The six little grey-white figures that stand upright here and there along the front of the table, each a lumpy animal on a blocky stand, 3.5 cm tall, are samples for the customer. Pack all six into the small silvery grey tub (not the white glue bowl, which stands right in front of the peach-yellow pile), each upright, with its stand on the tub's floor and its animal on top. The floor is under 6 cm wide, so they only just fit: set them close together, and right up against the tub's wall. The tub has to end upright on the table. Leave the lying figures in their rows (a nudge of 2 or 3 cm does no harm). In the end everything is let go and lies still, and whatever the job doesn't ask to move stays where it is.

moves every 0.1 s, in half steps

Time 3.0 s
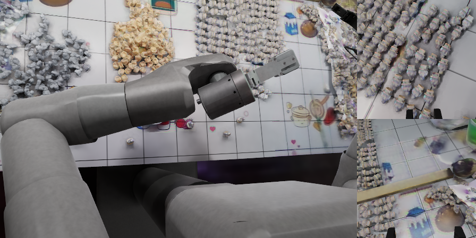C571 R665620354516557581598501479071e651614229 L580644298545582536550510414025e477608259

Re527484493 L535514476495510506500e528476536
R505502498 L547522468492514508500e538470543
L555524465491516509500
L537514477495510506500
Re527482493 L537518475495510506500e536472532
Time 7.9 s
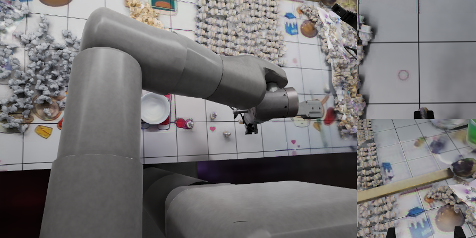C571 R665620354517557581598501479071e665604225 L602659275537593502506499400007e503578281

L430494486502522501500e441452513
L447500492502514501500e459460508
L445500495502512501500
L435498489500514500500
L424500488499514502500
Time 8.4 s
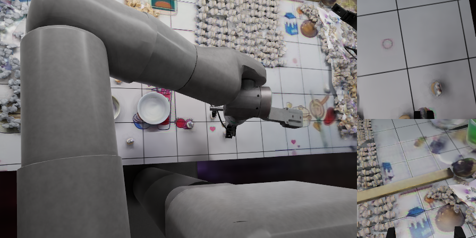C571 R665620354517557581598501479071e665604225 L587659272537593496492500400007e490569283

L427498487502516501500
L425498491502516501500
L427498492500514500500
L425498495500514500500
L424498494501516503500
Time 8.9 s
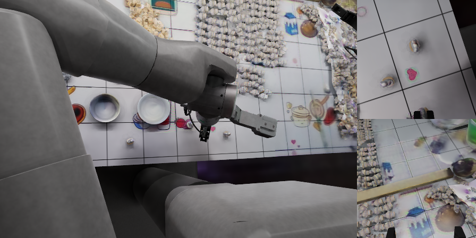C571 R665620354517557581598501479071e665604225 L569659269537593491477500403007e476560280

L426500498501514503500
L428498500500514500500e443476475
L425498502500514500500e441478471
L427498502500514500500
L428498505502514501500
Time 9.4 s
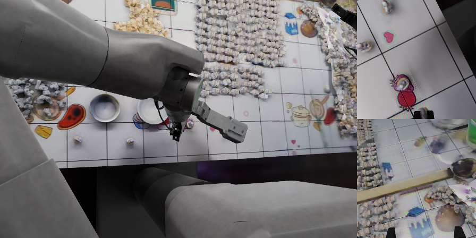C571 R665620354517557581598501479070e665604225 L551659268535593486462500407007e463553274

L425498510502514501500
L426498509499514502500e445490460
L425498515499514502500e443500457
L430498515501512498500
L428500518500512500500
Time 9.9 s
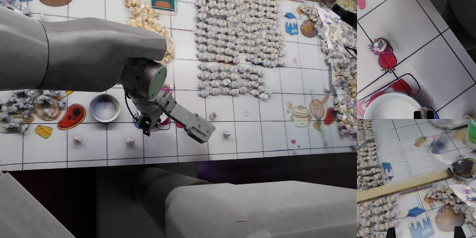C571 R665620354517557581598501479070e665604225 L533659270532593480449500414007e451550265

L426500519500512500500
L427498526502512501500e450518449
L426498524502512501500e449528447
L462498516
L460500517500508500500
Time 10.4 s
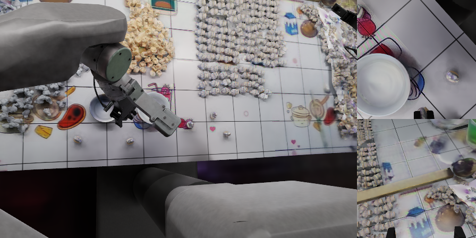C571 R665620354517557581598501479070e665604225 L517659274530593477439500421007e442552256

L444498519500516500500
L438500525502512501500e475520467
L449500521502512501500e478526471
L462500516501510498500
L467498514500510500500
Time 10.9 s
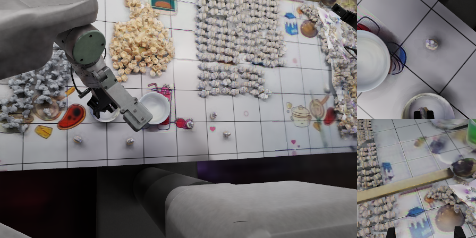C571 R665620354517557581598501479070e665604225 L506659278527593474430500429007e439554251

L473498512500508500500
L479498513500508500500
L481500509500510500500
L483500508502510501500
L484500506502508501500
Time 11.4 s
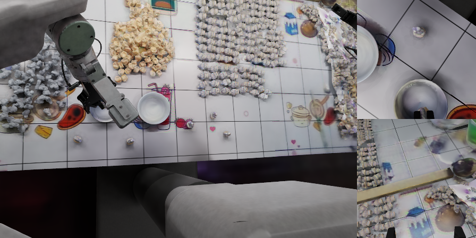C571 R665620354517557581598501479070e665604225 L500659280524593471423500436007e439554251

L486498507500508500500
L486498507500510500500
L488500508502510501500
L494500504502506501500
hold
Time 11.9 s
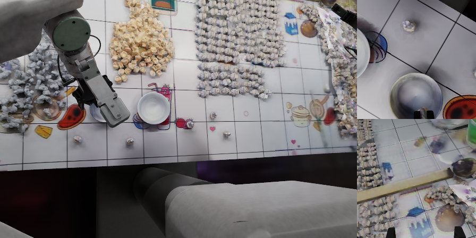C571 R665620354517557581598501479070e665604225 L497659281522593470419500441007e439554252

hold
hold
L500514504
L499530506
L498536504497498501500
L498534499
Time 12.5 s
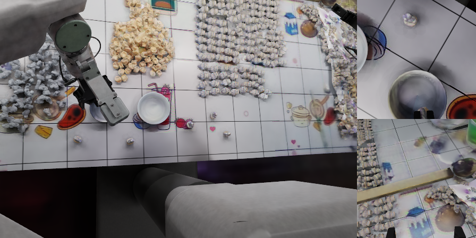C571 R665620354517557581598501479070e665604225 L497664282522593470419500441007e441556254

L500526500
L499522497e500520500
L498514499e497518497
L498510499
L497506501
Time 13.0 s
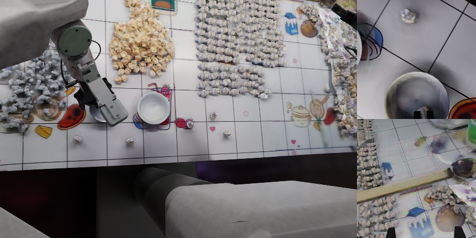C571 R665620354517557581598501479070e665604225 L497668282522593469419500441007e441559255

L499504502
L499504502502498501505
L497504501502498501505
hold
hold
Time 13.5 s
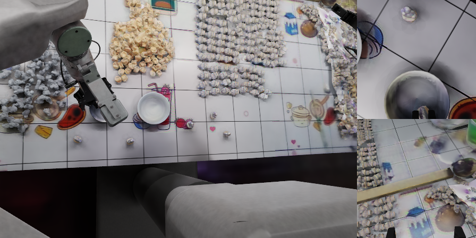C571 R665620354517557581598501479070e665604225 L497668282522593470419500441011e441559255

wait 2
L500486500
L500474500
L507466503501494498500
L514464504501490498500
L527476499502484501513
